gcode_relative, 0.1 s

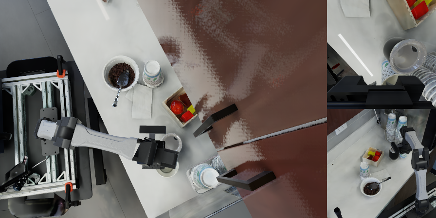R 423 -200 104, 11 -1 -99, 98 -15 11, 30. Camera 444 -199 1246, 3 19 -98, 99 -12 1

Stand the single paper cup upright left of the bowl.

G91 G1 X0.0 Y0.0 Z0.0 A0.0 B0.0 C0.0 S29.4
